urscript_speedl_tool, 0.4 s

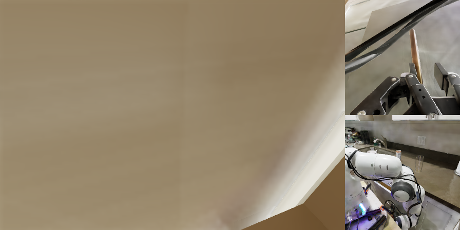R -186 1339 951, 12 10 99, 25 -97 7, 32. Camera 997, 0 58 82, 100 0 0

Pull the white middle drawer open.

speedl(in_tool([0.000, 0.000, 0.000, 0.01, -0.01, 0.00]), a=5)
rq_move(161)
